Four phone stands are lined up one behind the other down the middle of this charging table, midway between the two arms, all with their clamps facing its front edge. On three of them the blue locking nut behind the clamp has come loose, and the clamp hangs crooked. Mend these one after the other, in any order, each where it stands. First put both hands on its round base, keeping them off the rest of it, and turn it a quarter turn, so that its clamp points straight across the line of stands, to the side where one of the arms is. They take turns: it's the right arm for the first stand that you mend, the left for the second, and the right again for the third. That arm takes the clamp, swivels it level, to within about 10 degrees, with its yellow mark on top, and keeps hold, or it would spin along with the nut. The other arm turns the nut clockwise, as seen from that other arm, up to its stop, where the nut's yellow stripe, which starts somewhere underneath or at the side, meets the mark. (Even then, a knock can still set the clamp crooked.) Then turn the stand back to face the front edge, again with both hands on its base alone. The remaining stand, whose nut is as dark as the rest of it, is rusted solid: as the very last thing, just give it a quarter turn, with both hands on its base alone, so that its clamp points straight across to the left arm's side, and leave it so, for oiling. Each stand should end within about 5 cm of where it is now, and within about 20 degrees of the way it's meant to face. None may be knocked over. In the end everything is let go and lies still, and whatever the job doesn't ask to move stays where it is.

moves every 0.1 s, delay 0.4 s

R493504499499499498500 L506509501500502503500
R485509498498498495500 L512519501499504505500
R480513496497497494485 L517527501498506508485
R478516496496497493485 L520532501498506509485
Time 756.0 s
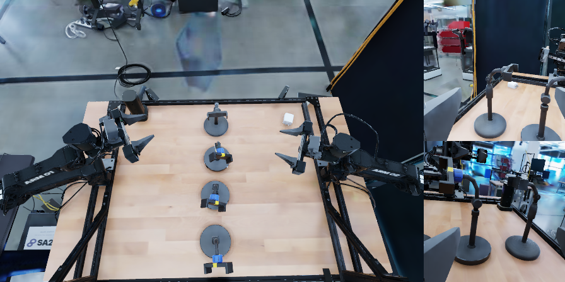C565 R562683335404502527527484595080 L452665342591496541541499409080

R482513497497497494490 L516525502499505507490
R483514497497497494477 L516526501499505507478
R482519496497497492477 L519529502498506509478
R481521495496497492485 L521532502498507510487
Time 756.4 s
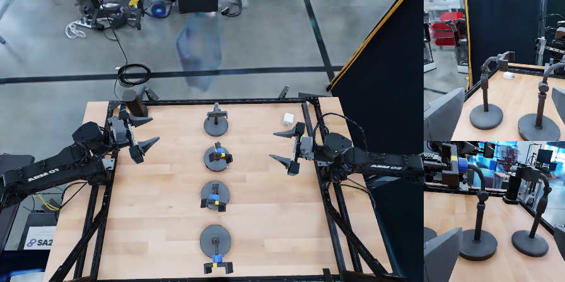C565 R556687334403509524523484596072 L457672343593504536536501407071

R481522495496497492476 L520532503498506510477
R482522495496496492477 L520532502498506510479
R482523495496496492485 L521531502498506509487
R483523495496497492480 L521533502498507509482
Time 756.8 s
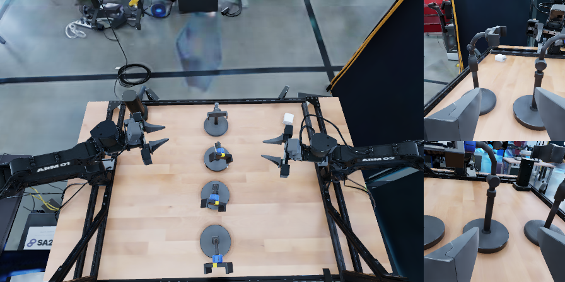C565 R549694332404520520517486598047 L465683344594516529529502404045

R484523495496497492481 L521532502498507509483
R485524495496497491489 L520531502498506510490
R484525495496496491495 L520531502498506510496
R484525495496496492500 L520532502498506509500
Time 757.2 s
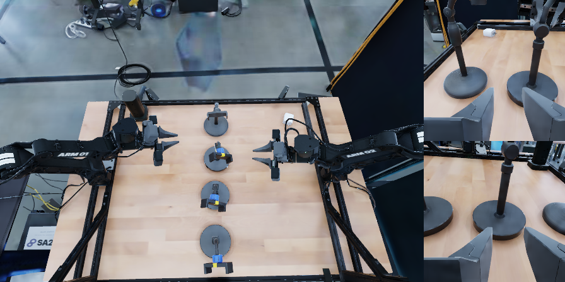C565 R542704330407533514511490599021 L473697345593530521521503402020

R486522495497497493500 L519529502498506508500
R491514497498498495500 L512519502499504506500
R491510498498498496500 L509516501499503505500
R492511498498499496500 L509517500499503505500
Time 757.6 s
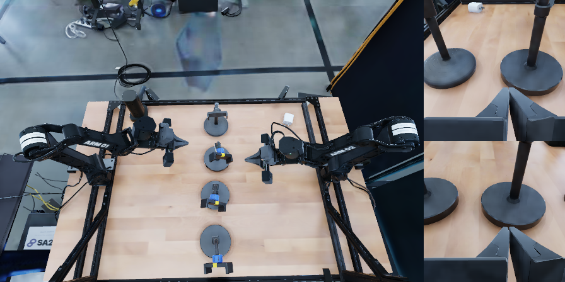C565 R536713328411545508506494600000 L481710345590543512512502401000

R492511498498499496500 L509515500499503504500
R493508498499499497500 L508511501499503503500
R494507499499499497500 L506510500499502503500
R496506500 L505508500499502503500
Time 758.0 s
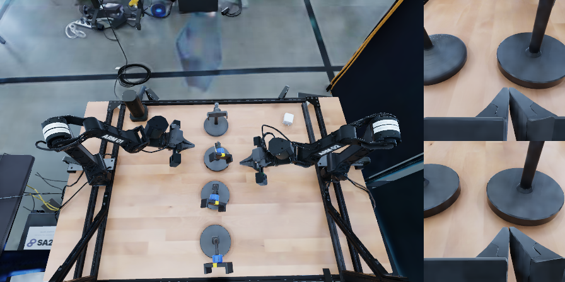C565 R532719327414551503502497600000 L486718346586550506506501400000

R497504499499499498500 L503507500
R497504499 L502506500500501502500
R497503500 L502506500
R497503499499500499500 L503505500500501501500
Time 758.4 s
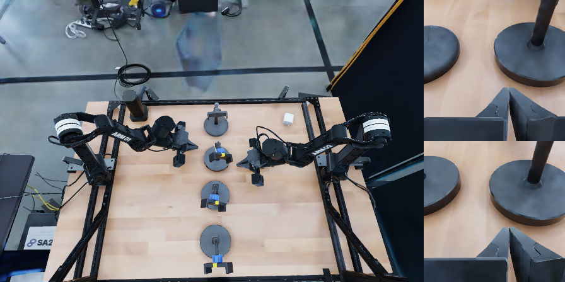C565 R529723327416555502501498600000 L489722346584554502503500400000

R497503499 L503505500499501502500
R498503500499499499500 L502503501
L501503500
L500502499
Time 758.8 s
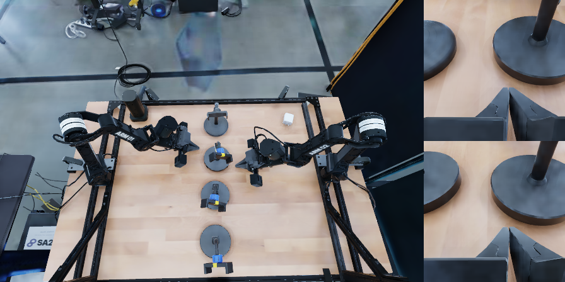C565 R528724326417556501500499600000 L490725346583556501501500400000

hold
hold
hold
hold
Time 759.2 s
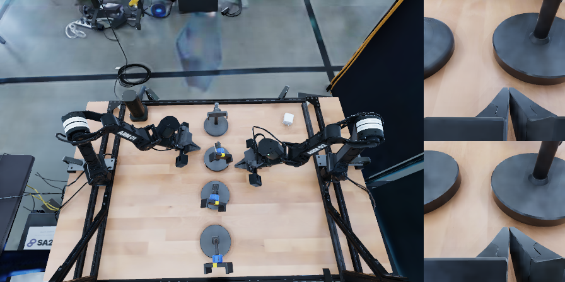C565 R528725326418557499499501600000 L490726346582557500501499400000

R491504496 L509504502
R481507493 L520507505
R481507498 L519506502
R487506505 L513505496
R492500510 L508502490
R493495512 L507498488
R499495512 L502497489
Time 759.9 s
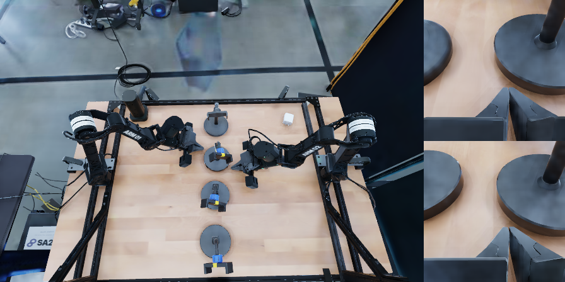C565 R523727325418557499499500600000 L495727347582557500500500400000

R503496513 L497498487
R505497515501503500500 L496498485
R503497515 L497498484499503499500
R501497514 L498497485
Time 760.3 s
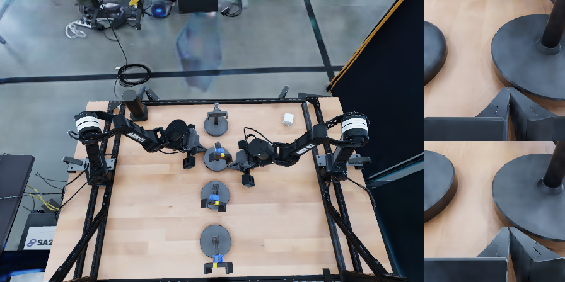C565 R521728326419559496497503600000 L497729346581558503504501400000

R501496514 L499498485
R500497514 L501497485
R498497513 L503496486
R497496513 L502497487
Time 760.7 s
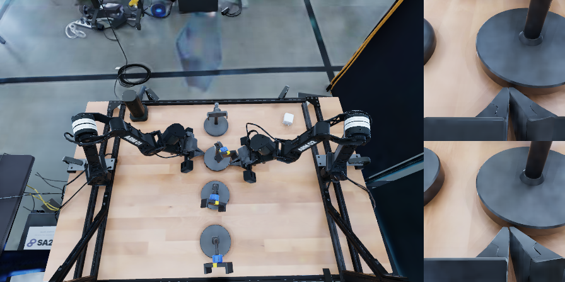C565 R524729331420560498499502600000 L494729341581559502503500400000

R496496513 L504496487
R495495512 L505495488
R494496511 L506494489
R492495510501499502500 L508494490
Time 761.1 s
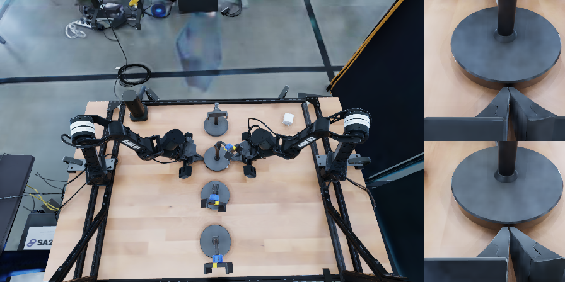C565 R524729337420559500501502600000 L494729335581559500500499400000

R491495509 L509495492
R490496508 L510494494
R489496507 L511494494
R495498506 L506497494
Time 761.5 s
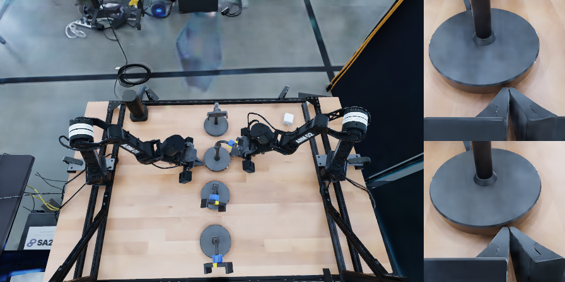C565 R523728342419559501502501600000 L495729330581559498499499400000

R502499506 L499500494
R509494503 L492495497
R513489502 L488488496
R517482501 L484481498
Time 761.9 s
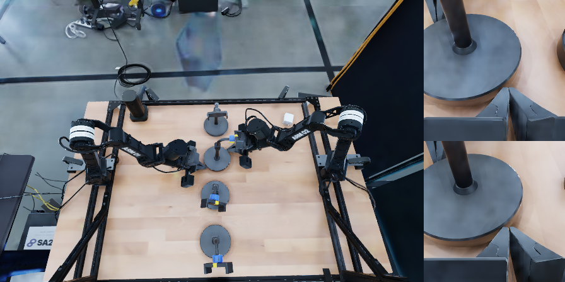C565 R521728346419559502502500600000 L497729325581559497498499400000

R518478501 L482478500
R511486500 L489486500
R504496499 L497496500
L500500499
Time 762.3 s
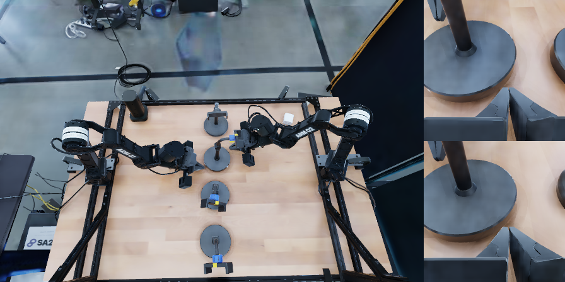C565 R524724347418557500500501600000 L494725325582557500500500400000

hold
hold
hold
hold
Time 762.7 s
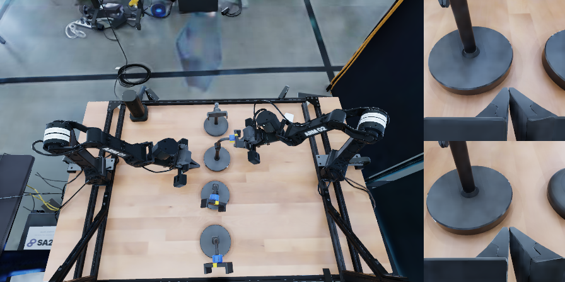C565 R527720348418557499500501600000 L491720325582557500500500400000

R501495499504499502500 L502493502
R502490498507498504500 L505488503499500501500
R504484497510497506514 L507480505499500502514
R506481496512496507509 L507477506499500503507
R507478495514495509519 L508472507498499503511
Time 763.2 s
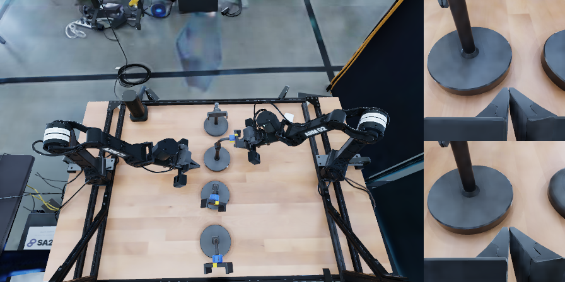C565 R528720347418557500500500600000 L491720325582557500500500400000

R507477494515495510513 L508471507498499503505
R508476494515495510523 L508468507498500503514
R508475494516495510517 L508469507499500503509
R508476495516495510524 L509469507499500503514
